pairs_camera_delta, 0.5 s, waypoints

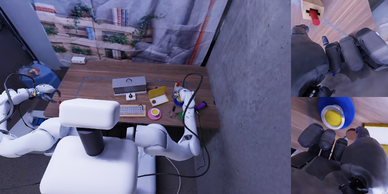R 248 -1 1286, -5 60 80, -37 73 -57, 32, tips -51 -144 240, -47 -184 240, -19 -135 144, 4 -133 147, 21 -137 140. L -679 15 1157, -8 56 82, 17 -81 57, 39, tips -83 142 217, -83 191 217, -35 142 114, -14 141 109, 7 145 107. Camera 1100, 0 -60 -80

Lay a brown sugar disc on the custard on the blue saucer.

R: position x=+55 y=-13 z=-15 rotation rx=+0.6 ry=+0.6 rz=+0.2 grip=-32 thumb thumb_x=+0 thumb_y=+0 thumb_z=+0 | L: rotation rx=+0.0 ry=+0.1 rz=+0.0 grip=+1 thumb thumb_x=+0 thumb_y=+0 thumb_z=+0 index index_x=+0 index_y=+0 index_z=+0 middle middle_x=+0 middle_y=+0 middle_z=+0
